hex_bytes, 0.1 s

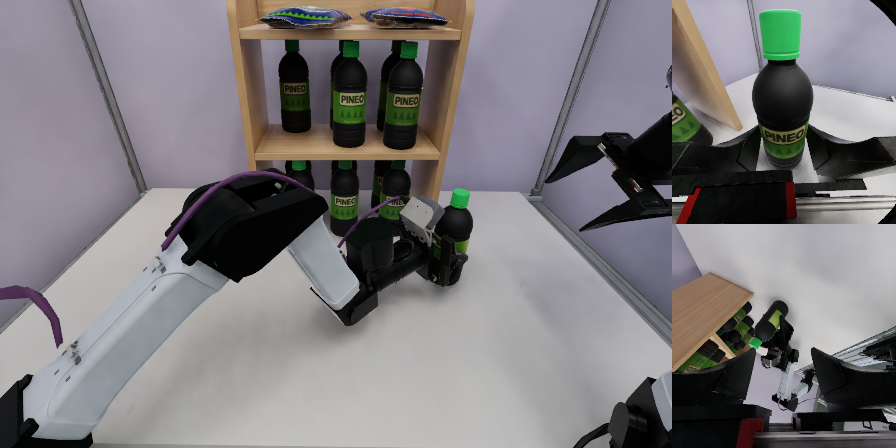R 356 240 441, -21 90 37, 21 41 -89, 87. L 219 385 521, 85 -15 51, 52 0 -86, 66. Camera 459, 0 54 84, 100 -1 0

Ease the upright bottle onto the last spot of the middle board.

8008008008008008000007F37F47FB81E7E8802B58
